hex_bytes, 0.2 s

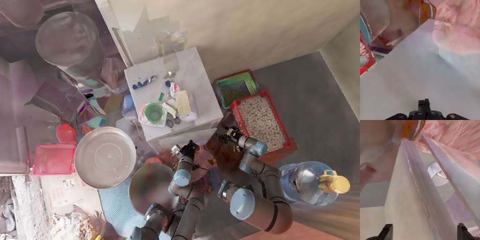R 269 1384 304, -63 62 47, -75 -29 -60, 87. L 73 1318 218, 19 66 72, -88 45 -18, 1. Camera 1705, 0 96 26, 100 0 0

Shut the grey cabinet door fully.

8008008008008008000027ED7FB8137DA7F57E2FE4
